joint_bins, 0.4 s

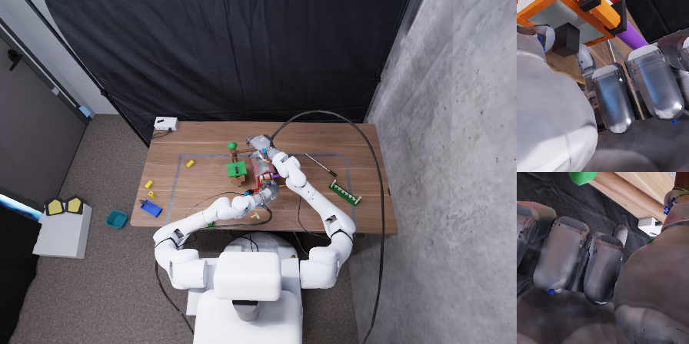R joints -20 -35 -42 -114 -37 -19 35, 620 34 286, 23 33 -91, -95 -13 -28, 46, tips -62 -134 235, -58 -191 236, -28 -145 135, -6 -146 132, 13 -153 122. L joints 28 40 56 -130 114 -37 -25, 486 -55 168, 91 16 -39, 21 -97 9, 24, tips -69 150 216, -68 182 217, -37 152 123, -16 154 122, 3 162 113. Camera -103 -32 1455, 46 2 -89, 1 -100 -2

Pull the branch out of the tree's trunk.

128 128 128 128 128 128 128 129 128 128 128 128 128 128 128 128 128 128 128 128 128 128 128 130 134 122 112 115 123 116 100 127 126 129 127 131 129 128 128 128 128 128 128 128 128 128
